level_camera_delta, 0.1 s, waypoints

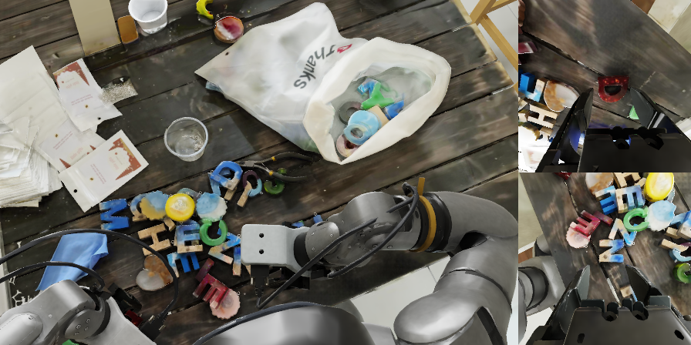R 13 660 78, -49 87 -5, 3 7 100, 52. L -199 680 -3, 9 99 -8, -63 0 -78, 51. Camera 701, 0 95 32, 100 0 0

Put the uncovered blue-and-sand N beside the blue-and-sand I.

R498498504502500501501 L499490497499500500500
